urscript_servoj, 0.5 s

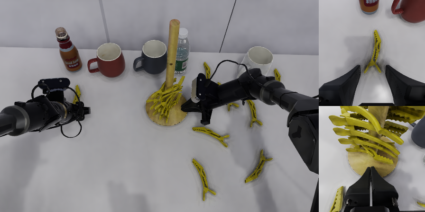R joints 8 125 -82 60 53 -118, 416 -82 23, 7 72 -69, 100 -7 3, 0. L joints -11 101 -49 44 13 -59, 394 270 19, 53 6 -85, 11 -99 0, 55. Camera 1 4 695, 53 0 -85, 2 -100 2
servoj([0.1333, 2.1729, -1.4234, 1.0392, 0.9287, -2.0579]) # right
rq_move(255) # right
servoj([-0.1865, 1.7670, -0.8474, 0.7725, 0.2250, -1.0289]) # left
rq_move(115) # left

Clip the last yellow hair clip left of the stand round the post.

servoj([0.1316, 2.1932, -1.4079, 1.0217, 0.9137, -2.0574]) # right
servoj([-0.1868, 1.7478, -0.8510, 0.7395, 0.2400, -0.9851]) # left
rq_move(255) # left
